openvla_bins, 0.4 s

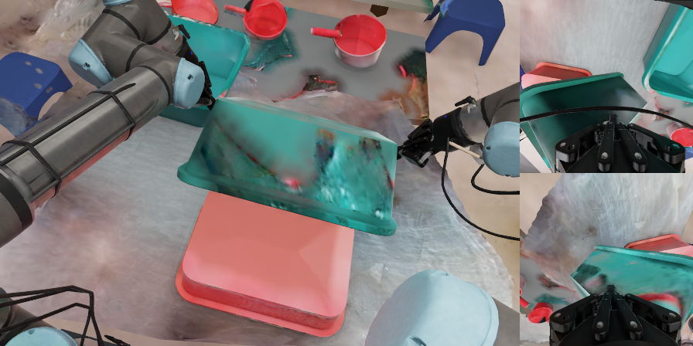R 306 -45 866, -52 27 81, -44 72 -53, 0. L -108 -157 890, 42 51 75, 4 -84 54, 0. Camera 956, 9 -54 -84

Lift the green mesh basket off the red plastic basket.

129 126 130 128 128 128 0 129 126 129 128 128 128 0
